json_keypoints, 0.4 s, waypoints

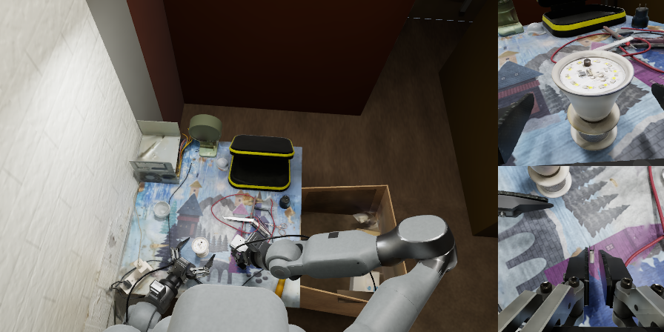R 345 26 42, 25 44 -86, 86 -50 0, 13. L 362 134 40, 84 -45 -30, -47 -88 1, 99. Camera 9 -17 1295, 47 1 -88, 7 -100 2
{"right": {"points": [315.0, -26.4, 145.2, 331.0, 34.5, 41.7, 359.7, 17.7, 41.6]}, "left": {"points": [261.3, 187.6, 76.6, 334.4, 81.2, 40.5, 390.1, 186.7, 39.6]}}

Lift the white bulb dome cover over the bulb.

{"right": {"points": [314.9, -26.4, 145.3, 330.5, 34.8, 41.8, 360.2, 17.4, 41.8]}, "left": {"points": [214.9, 191.1, 130.6, 304.1, 91.4, 120.6, 335.1, 196.2, 71.1]}}
